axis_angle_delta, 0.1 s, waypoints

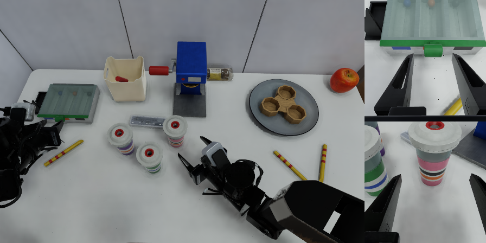R 309 -18 82, 75 63 -22, 65 -76 1, 76. L 377 387 76, 86 1 -51, 1 -100 0, 45. Camera 56 0 656, 50 2 -86, 3 -100 0

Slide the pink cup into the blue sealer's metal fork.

right position: -0.1 0.0 0.0; rotation: -0.31 0.95 -0.09 0.3; gripper: 7.8
left position: -0.1 0.0 0.9; rotation: 0.34 -0.91 -0.22 0.9
